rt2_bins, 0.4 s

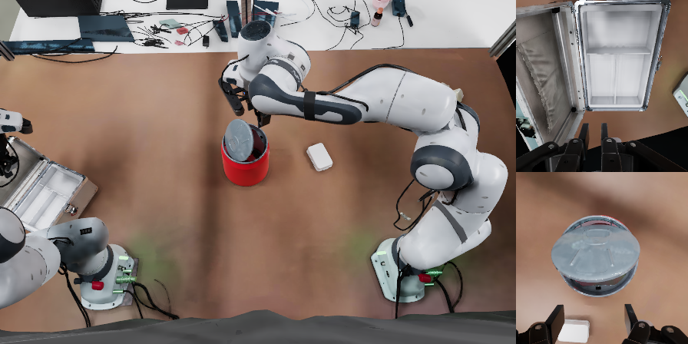R 404 -14 344, 0 0 -100, 90 44 0, 68. L 244 770 295, -38 20 -91, -44 -90 -1, 16. Camera -181 3 1245, 40 -2 -92, -2 -100 1

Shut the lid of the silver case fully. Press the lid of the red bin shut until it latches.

0 127 128 128 129 128 128 56 156 195 151 128 128 128 209
